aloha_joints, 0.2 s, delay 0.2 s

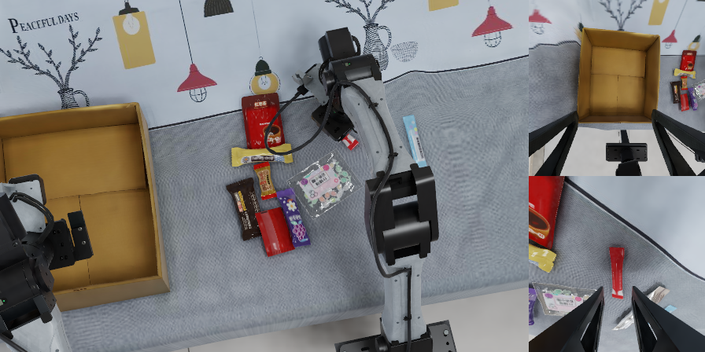R joints 2 127 105 -68 0 -31, 427 -216 44, -1 0 -100, 54 -84 -1, 39. L joints 14 78 99 -84 5 12, 277 285 299, 46 2 -89, 3 -100 -1, 98. Camera 32 3 1419, 23 -4 -97, -19 -98 0
[0.243, 1.358, 1.719, -1.459, 0.090, 0.202, 1.00, 0.026, 2.222, 1.831, -1.188, -0.005, -0.536, 0.39]

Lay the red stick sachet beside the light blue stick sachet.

[0.243, 1.358, 1.719, -1.459, 0.090, 0.202, 1.00, 0.028, 2.247, 1.759, -1.089, -0.001, -0.538, 0.39]
